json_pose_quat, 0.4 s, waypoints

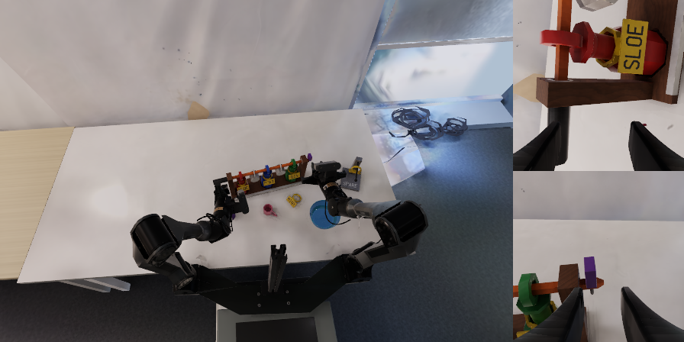R 349 -207 162, 93 10 -34, 11 -99 -1, 28. L 280 148 117, 85 -5 -52, -53 -16 -84, 50. Camera -183 39 1031, 52 -1 -86, -6 -100 -3
{"right": {"position": [0.349, -0.207, 0.162], "rotation": [0.033, -0.818, -0.041, -0.573], "gripper": 0.028}, "left": {"position": [0.280, 0.148, 0.117], "rotation": [0.298, -0.655, 0.577, -0.386], "gripper": 0.050}}

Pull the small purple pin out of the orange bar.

{"right": {"position": [0.366, -0.195, 0.158], "rotation": [0.028, -0.810, -0.035, -0.584], "gripper": 0.027}, "left": {"position": [0.288, 0.166, 0.132], "rotation": [0.359, -0.645, 0.563, -0.372]}}
